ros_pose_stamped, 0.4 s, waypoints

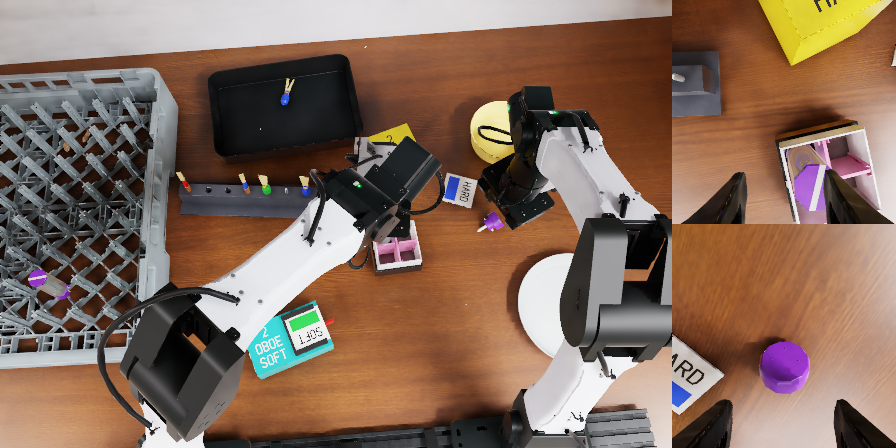R 351 -279 64, 0 1 -100, -90 -43 0, 49. L 340 -63 131, 40 -11 -91, -14 -99 5, 37. Camera 21 11 915, 36 -2 -93, -8 -100 -1
right_pose: {position: {x: 0.3510, y: -0.2789, z: 0.0639}, orientation: {x: -0.846, y: 0.533, z: 0.001, w: 0.003}}
right_gripper: {position: 0.0488}
left_pose: {position: {x: 0.3403, y: -0.0627, z: 0.1309}, orientation: {x: 0.975, y: -0.064, z: 0.208, w: 0.041}}
left_gripper: {position: 0.0374}

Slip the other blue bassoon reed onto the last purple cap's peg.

right_pose: {position: {x: 0.3521, y: -0.2701, z: 0.0756}, orientation: {x: -0.844, y: 0.536, z: -0.032, w: -0.011}}
right_gripper: {position: 0.0491}
left_pose: {position: {x: 0.3375, y: -0.0015, z: 0.1022}, orientation: {x: 0.949, y: -0.091, z: 0.300, w: 0.026}}
left_gripper: {position: 0.0366}
